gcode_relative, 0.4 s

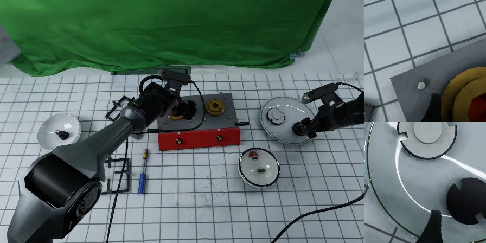R 424 -355 65, 30 12 -94, 42 -91 2, 64. L 485 41 60, 47 -15 -87, -31 -95 -1, 72. Camera 89 18 676, 49 1 -87, 1 -100 0

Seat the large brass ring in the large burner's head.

T1 G91 G1 X0.0 Y0.0 Z0.0 A0.0 B0.0 C0.0 S63.4
T2 G91 G1 X-0.2 Y0.2 Z-0.1 A0.0 B-0.1 C0.0 S87.7
